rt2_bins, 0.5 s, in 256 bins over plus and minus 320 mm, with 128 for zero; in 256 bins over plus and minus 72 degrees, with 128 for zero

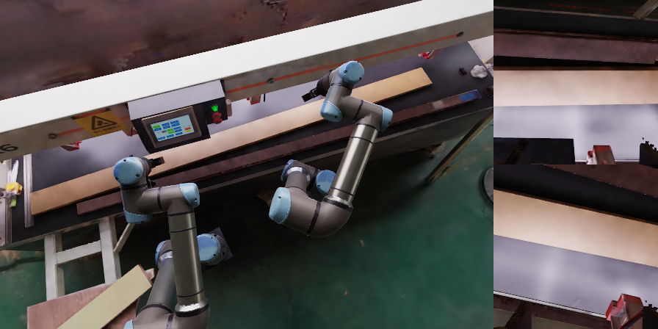R 356 -402 369, 40 0 -92, -7 100 -3, 88. L 372 364 386, 43 1 -90, 11 99 6, 88. Camera -119 172 1387, 29 -15 -94, -46 -89 0

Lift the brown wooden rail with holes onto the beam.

0 103 82 109 112 156 163 0 121 129 106 162 165 93 0
